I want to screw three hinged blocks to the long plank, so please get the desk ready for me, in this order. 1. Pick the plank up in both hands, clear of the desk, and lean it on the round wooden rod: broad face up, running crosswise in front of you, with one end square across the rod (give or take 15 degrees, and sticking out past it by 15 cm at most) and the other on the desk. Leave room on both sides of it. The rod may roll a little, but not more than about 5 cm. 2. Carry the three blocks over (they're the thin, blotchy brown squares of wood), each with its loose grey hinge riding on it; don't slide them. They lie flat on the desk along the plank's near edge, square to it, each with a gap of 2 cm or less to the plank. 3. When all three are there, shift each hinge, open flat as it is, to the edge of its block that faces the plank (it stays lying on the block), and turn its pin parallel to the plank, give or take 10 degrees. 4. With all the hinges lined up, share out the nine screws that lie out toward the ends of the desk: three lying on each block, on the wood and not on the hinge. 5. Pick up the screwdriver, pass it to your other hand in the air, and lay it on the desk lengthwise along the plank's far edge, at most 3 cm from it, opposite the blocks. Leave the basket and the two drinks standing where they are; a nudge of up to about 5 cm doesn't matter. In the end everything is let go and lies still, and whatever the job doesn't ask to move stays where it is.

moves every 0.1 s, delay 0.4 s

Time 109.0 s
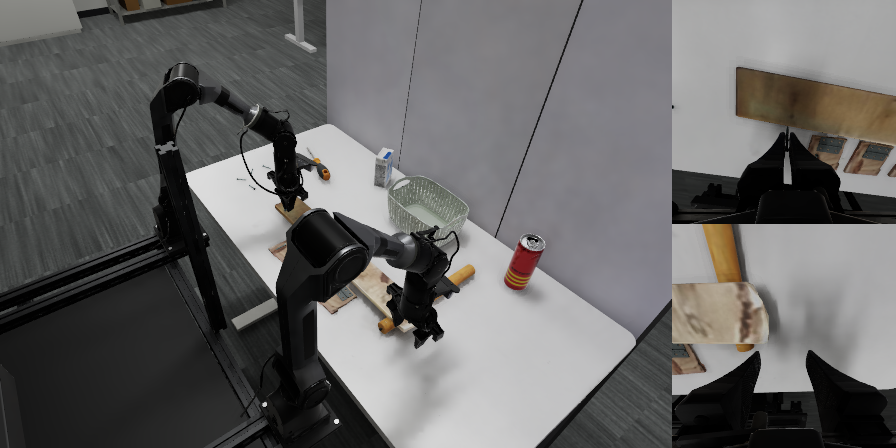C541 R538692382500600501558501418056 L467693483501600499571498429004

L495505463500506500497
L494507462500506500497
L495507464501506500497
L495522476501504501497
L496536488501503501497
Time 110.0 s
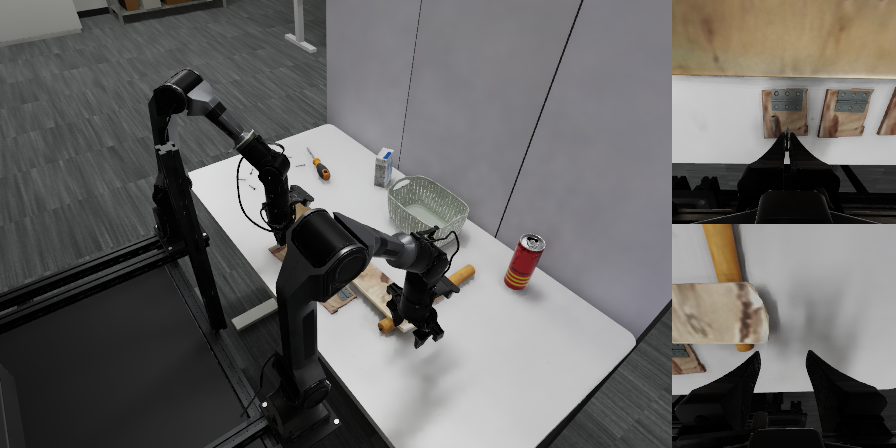C541 R538692382500600501558501418056 L466699455502600498560497420004

L496509503
L495506503501501502514
L495506503501501502509
L495502503501501502505
L496497503
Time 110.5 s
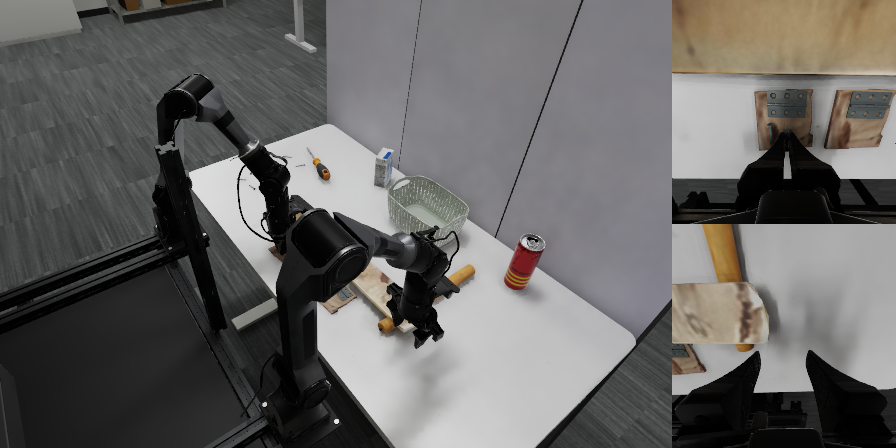C541 R538692382500600501558501418056 L466705455503600498559497420004

L497485502
L498474502
L500467502
L499465501
L498477501
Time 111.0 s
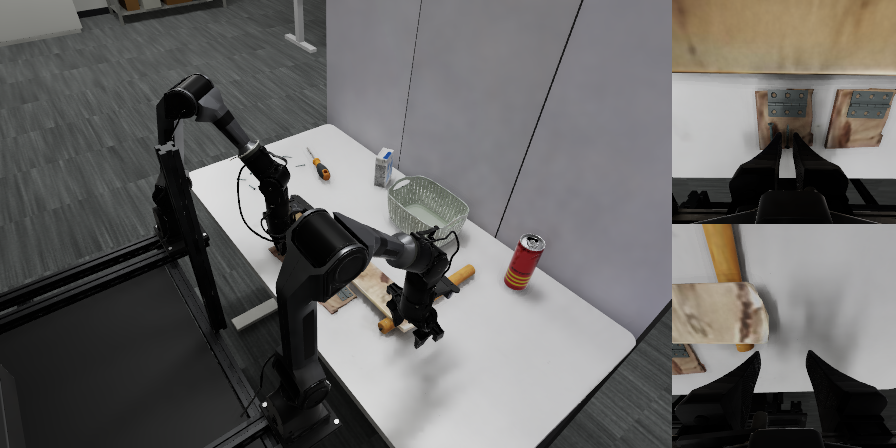C541 R538692382500600501558501418056 L465704455502600498559497420012

L498490501
L498499501
hold
hold
hold
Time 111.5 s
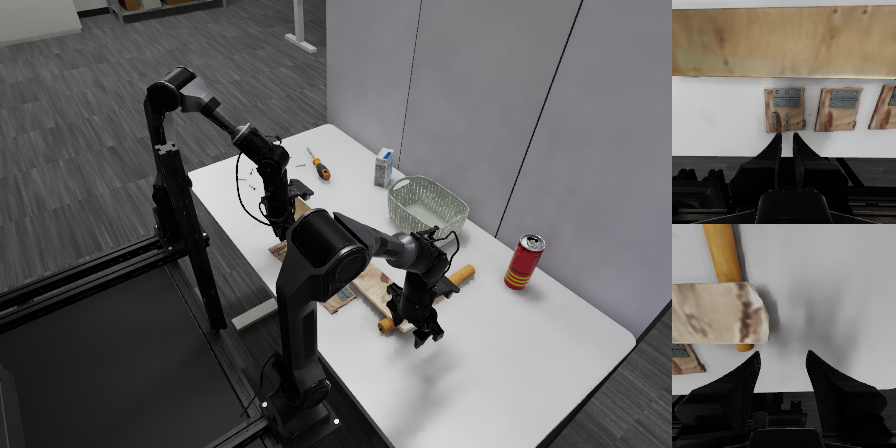C541 R538692382500600501558501418056 L465692455502600499559498420012

L501501503
L506501510501500500500
L512501521
L517503535501497501500
L520505549501497501500
L520506560501496502500
L518506571500496502500
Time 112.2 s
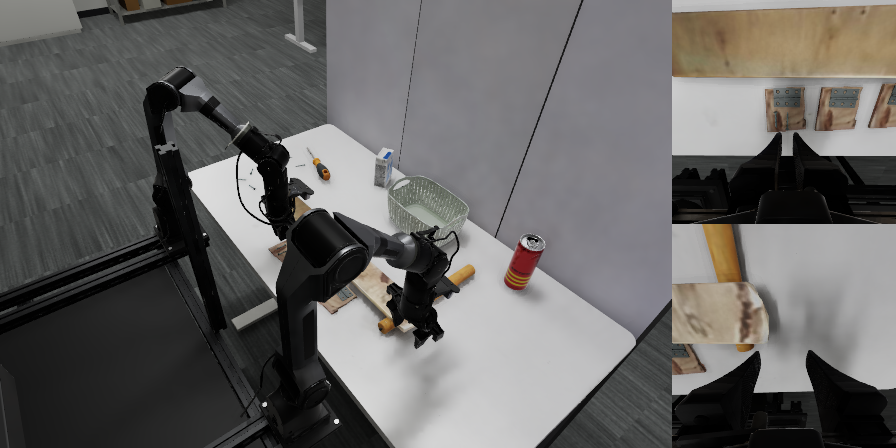C541 R538692382500600501558501418056 L466691456502600499559498419012

L513507579500496502500
L505507586500496502500
L497508590500496501500
L488508592500496501500
L480508590499496501500
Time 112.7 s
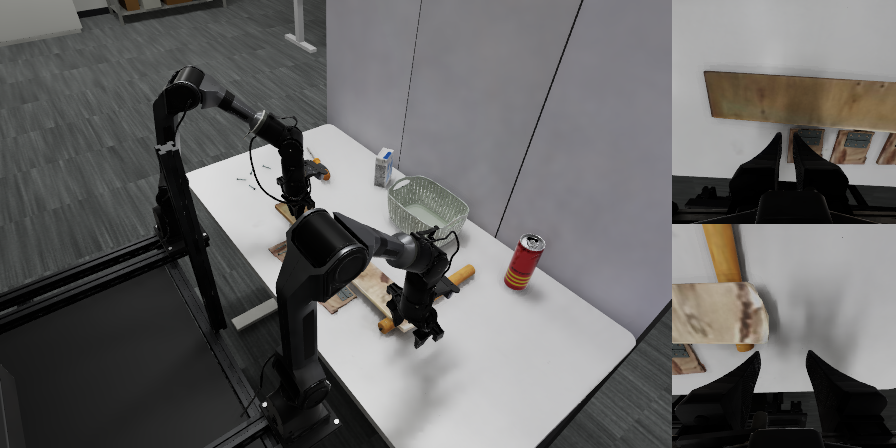C541 R538692382500600501558501418056 L475692479502600500564499423012

L472508585499496501500
L467507577499496501500
L465507566499497501500
L467507554499497500500
L472506541
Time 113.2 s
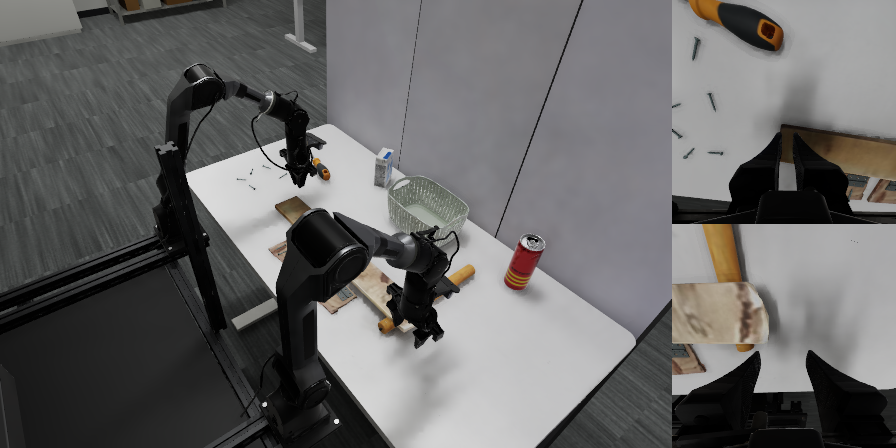C541 R538692382500600501558501418056 L472693517502600501569499427012

L481506526
L490505512
L496505504
L499504500
L499504500
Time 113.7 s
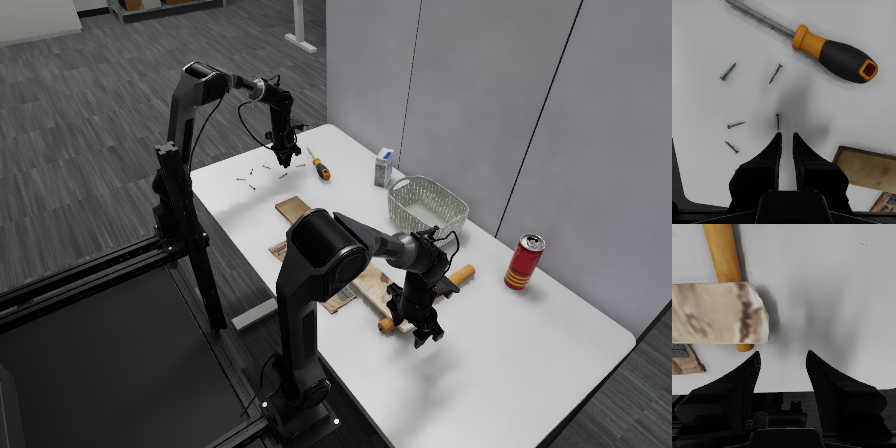C541 R538692382500600501558501418056 L459695542502600501572500431012

L499504500
L499504500
L500504500
L500503500
hold
hold
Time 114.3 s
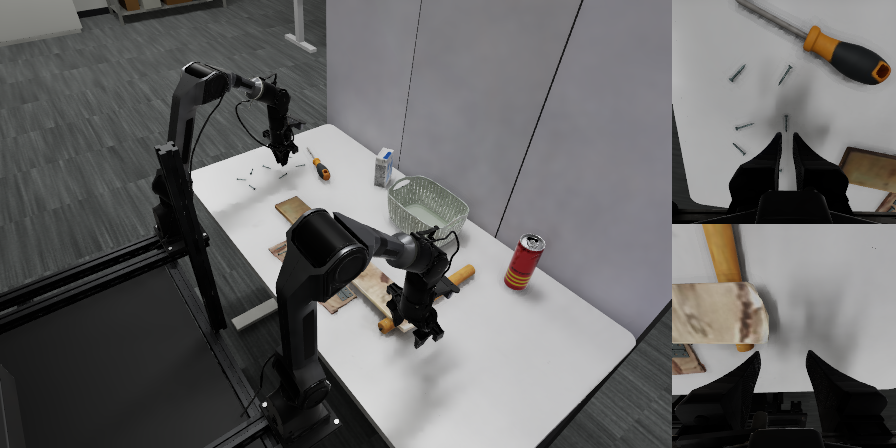C541 R538692382500600501558501418056 L457695543502600501572499431012

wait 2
L500508501500499500508
L500516500500499500508
L499525500500499500505
L498531499
L498529498
